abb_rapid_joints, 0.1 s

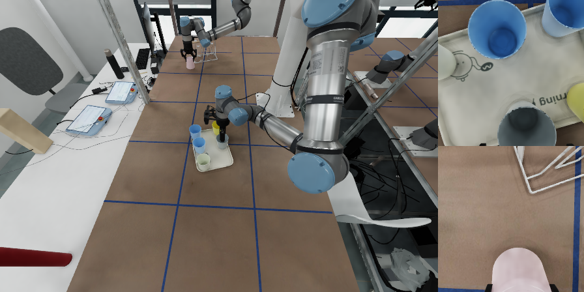R joints 63 -56 66 -75 128 125, 698 -461 95, 1 1 -100, -100 0 -1, 65. L joints -42 -91 -116 -102 -118 -58, 383 414 119, 0 0 -100, -2 -100 0, 87. Camera 377 1052 914, 3 -58 -82, -100 -4 -1
T_ROB_R: MoveAbsJ [63.3,-56.1,65.9,-75.1,128.0,125.3], vmax, fine, tool0;
T_ROB_R: g_MoveTo 64.5;
T_ROB_L: MoveAbsJ [-42.0,-90.5,-115.7,-102.3,-117.8,-57.5], vmax, fine, tool0;
T_ROB_L: g_MoveTo 87.2;

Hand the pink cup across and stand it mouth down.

T_ROB_R: MoveAbsJ [63.2,-56.4,65.1,-75.4,128.0,125.1], vmax, fine, tool0;
T_ROB_R: g_MoveTo 25.0;
T_ROB_L: g_MoveTo 87.8;
